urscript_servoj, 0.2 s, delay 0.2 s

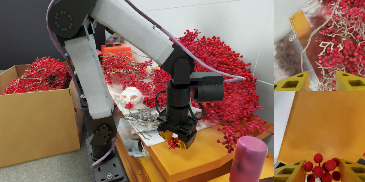R joints -23 78 42 -51 -6 -50, 202 -286 35, 10 8 -99, 47 -88 -2, 38. L joints 63 106 123 -89 34 90, 254 513 288, 62 -4 -79, -44 -84 -31, 30. Camera -50 -642 368, 32 87 -37, 94 -35 -1
servoj([-0.3943, 1.3553, 0.7379, -0.8941, -0.1119, -0.8760]) # right
rq_move(153) # right
servoj([1.0942, 1.8524, 2.1471, -1.5549, 0.5948, 1.5765]) # left
rq_move(174) # left

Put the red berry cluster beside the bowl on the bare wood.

servoj([-0.4124, 1.3734, 0.6810, -0.7724, -0.1380, -0.9005]) # right
rq_move(195) # right
rq_move(175) # left
